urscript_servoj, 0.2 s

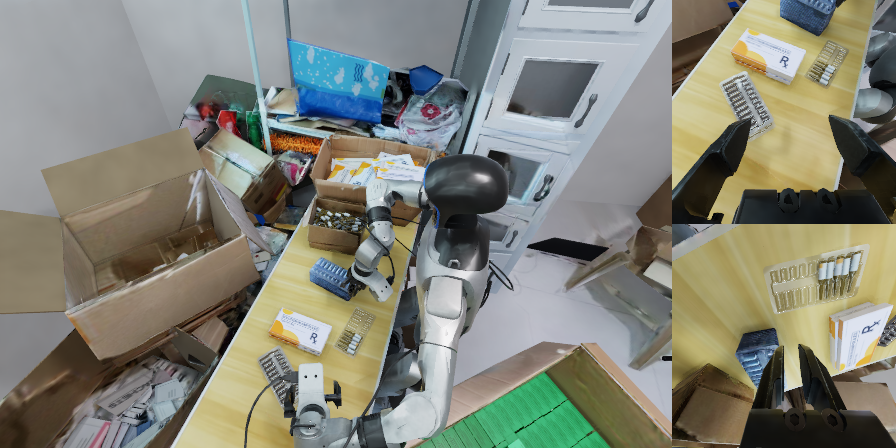R joints -78 -26 89 -29 -25 43 75, 201 16 92, 17 9 -98, 37 92 15, 14. L joints 1 78 -2 27 -36 -15 -83, 214 285 115, 24 -68 -69, -94 -35 2, 82. Camera 92 515 920, 21 -65 -74, -95 -31 0
servoj([-1.3616, -0.4468, 1.5529, -0.5066, -0.4397, 0.7573, 1.3011]) # right
rq_move(213) # right
servoj([0.0103, 1.3549, -0.0392, 0.4657, -0.6280, -0.2645, -1.4435]) # left
rq_move(2) # left

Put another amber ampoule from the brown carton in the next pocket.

servoj([-1.3082, -0.8407, 1.3030, -0.5802, -0.2180, 0.5030, 1.2541]) # right
rq_move(210) # right
rq_move(0) # left
